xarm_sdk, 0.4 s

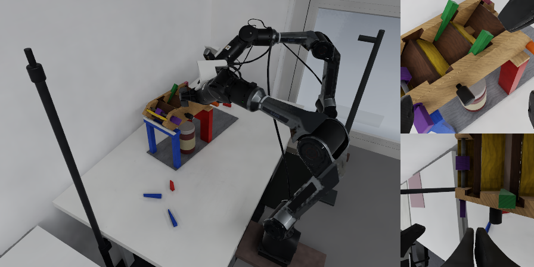R 389 33 301, 35 77 -54, -9 -55 -83, 0. L 353 133 304, 61 -49 -62, -67 -74 -9, 88. Camera -27 787 775, 38 -68 -63, -87 -49 0
right.set_servo_cartesian([389.2, 33.0, 300.9, -122.9, -7.2, -20.1])
right.set_gripper_position(0)
left.set_servo_cartesian([352.9, 132.6, 303.7, -172.0, -51.1, -48.6])
left.set_gripper_position(848)

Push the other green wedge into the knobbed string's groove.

right.set_servo_cartesian([393.3, 29.7, 293.9, -121.5, -4.1, -18.5])
left.set_servo_cartesian([352.8, 132.6, 303.9, -171.9, -51.1, -48.6])
left.set_gripper_position(850)
